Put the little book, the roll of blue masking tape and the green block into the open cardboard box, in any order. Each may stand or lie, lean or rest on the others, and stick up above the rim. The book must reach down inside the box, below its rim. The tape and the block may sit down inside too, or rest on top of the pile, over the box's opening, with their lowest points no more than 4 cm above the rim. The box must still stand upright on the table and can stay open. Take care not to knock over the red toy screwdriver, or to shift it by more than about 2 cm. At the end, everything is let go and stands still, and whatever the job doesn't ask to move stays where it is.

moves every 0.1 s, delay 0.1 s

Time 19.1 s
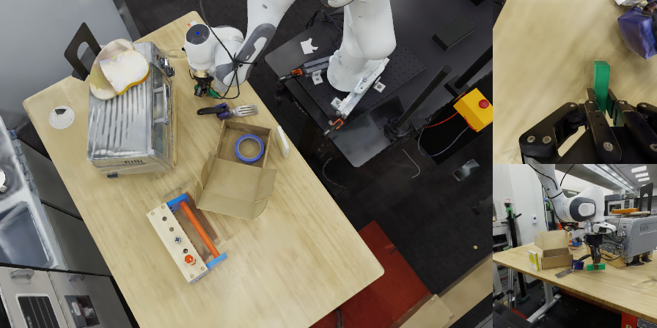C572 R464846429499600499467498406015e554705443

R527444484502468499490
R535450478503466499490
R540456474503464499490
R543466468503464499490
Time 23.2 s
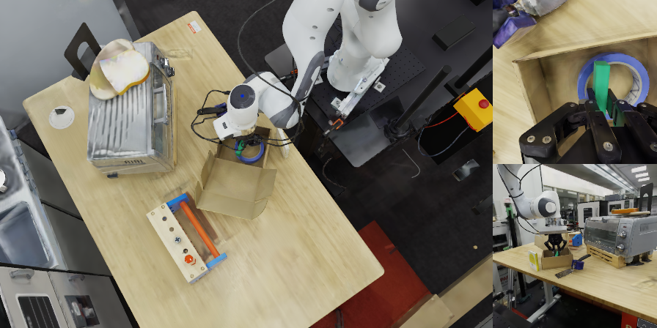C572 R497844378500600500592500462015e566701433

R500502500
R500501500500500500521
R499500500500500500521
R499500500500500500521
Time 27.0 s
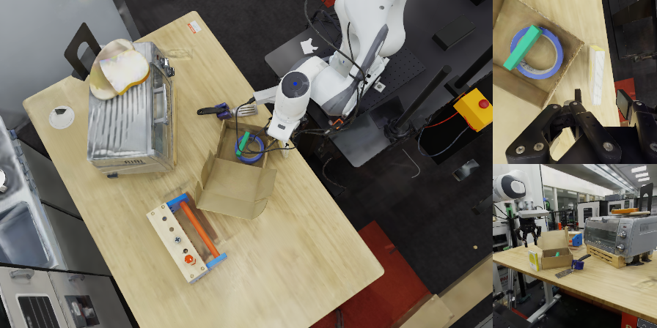C572 R531822375501600500594499533045e599693450

R501499502
hold
hold
hold
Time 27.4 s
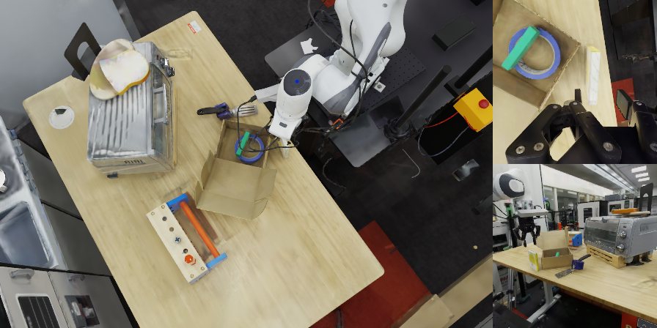C572 R532821376501600500594499533045e601693451

hold
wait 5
R499514497500499500500
R498527495
R497534495
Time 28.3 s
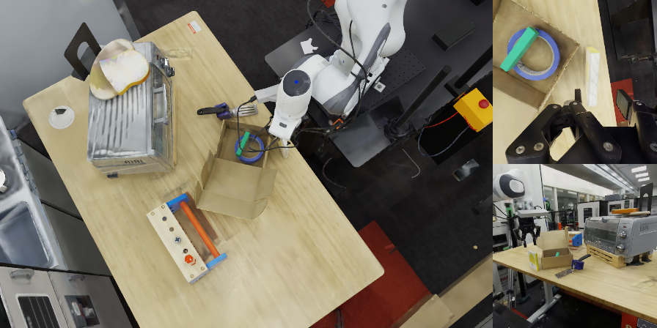C572 R532823376501600501594499533045e600693450

R496537496
R496531498
R496524498
R495516498499499503500
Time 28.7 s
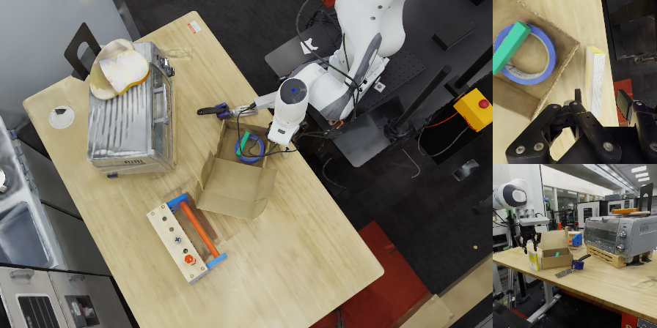C572 R533832376503600501594497533045e593694445

R495511499499499504500
R495507500499499504500
R495504501499499504500
R495502501499499504460
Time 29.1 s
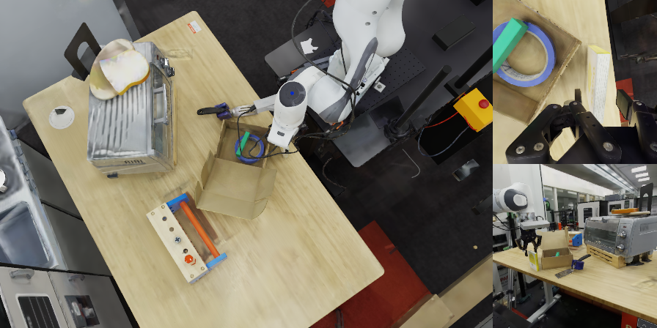C572 R533835375503600500594497533045e591694443

R495501500500499503460
R496500501500499503460
R496499501500499503466
R496499501500500503476
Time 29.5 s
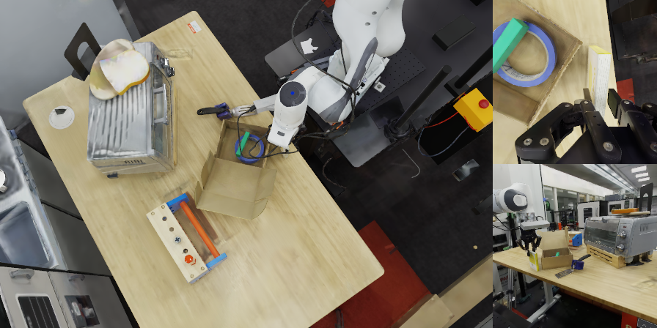C572 R533835375503600500594497534024e591694443

R496499501500500503485
R496499501500500503486
R496499501500500503486
R496499501500500503486
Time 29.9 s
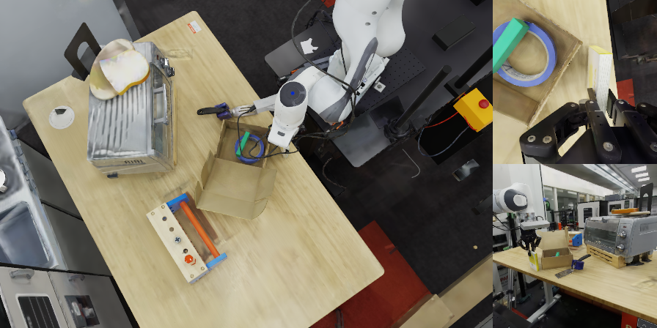C572 R533835375502600500594498534014e591694443

R497499500
hold
hold
hold
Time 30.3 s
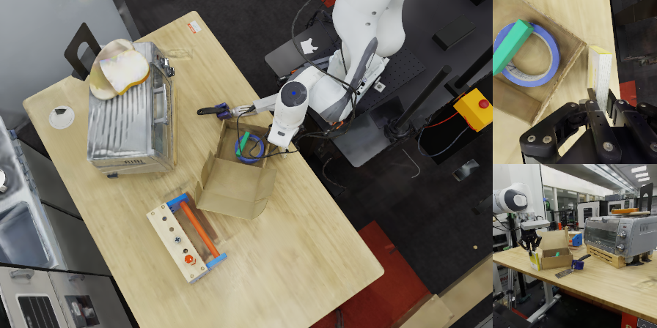C572 R532835375500600500594500535014e591694443

hold
hold
R501484500
R501468500499501500490
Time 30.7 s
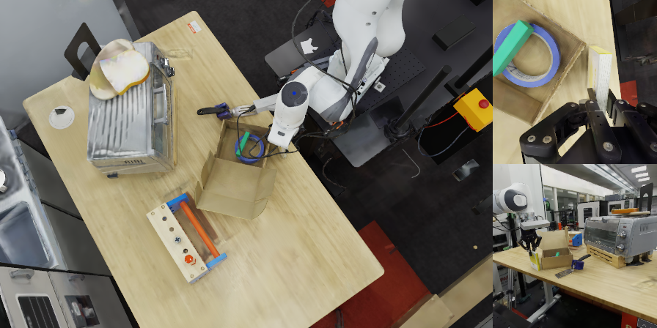C572 R531835375500600500594500534014e591694443

R506447498500506500490
R511431496500511499490
R503423492499515498490
R496421489499517498490
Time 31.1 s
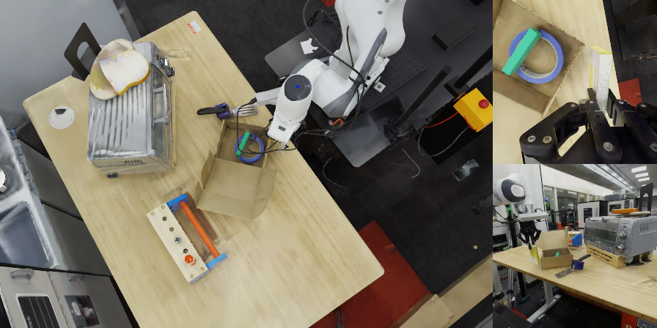C572 R531823375498600501596502528014e599693448

R474441492499517497490
R454461495499517496490
R438486500499518495490
R428503503501518494490
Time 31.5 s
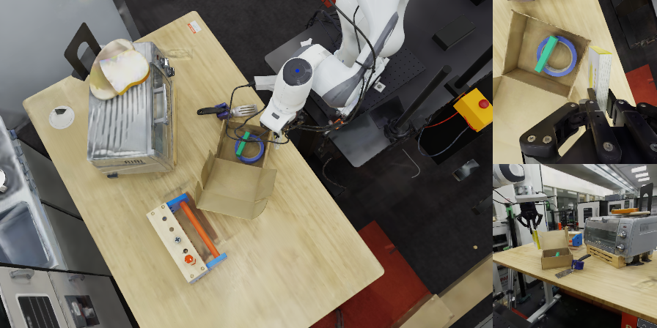C572 R523805373495600498599506510014e605694453

R426515502501517494490
R426521499501516494490
R431522496501514495490
R436520495500513496490
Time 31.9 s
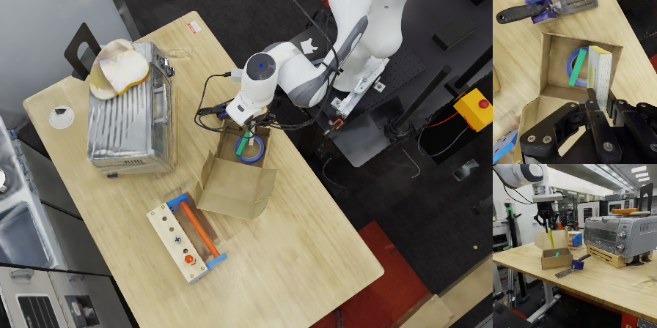C572 R503807377496600499600503492014e592694446

R446517494500511496490
R454514494500509497490
R468509494500505498490
R480506494500503498490
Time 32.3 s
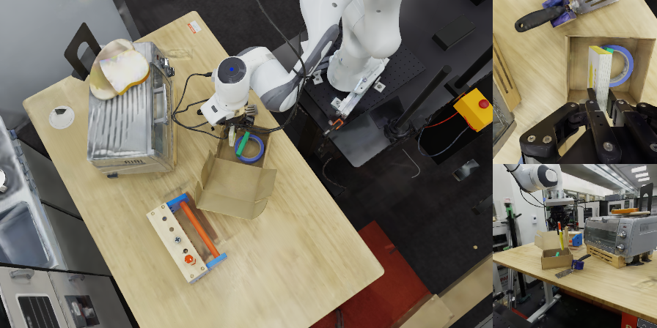C572 R489811378498600499598502481014e580695441

R489503494
R493502495
R494502496
R494502497
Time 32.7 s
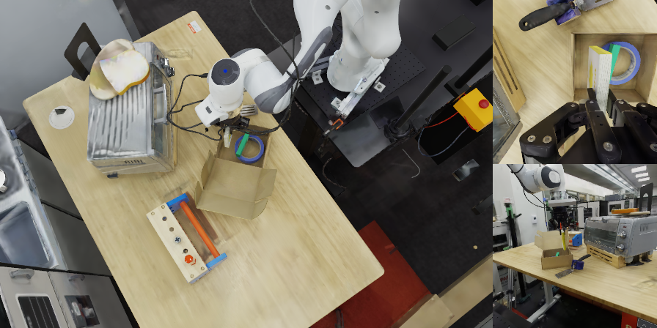C572 R486812377498600499598501479014e577696440

R495502497
R497502498
hold
hold
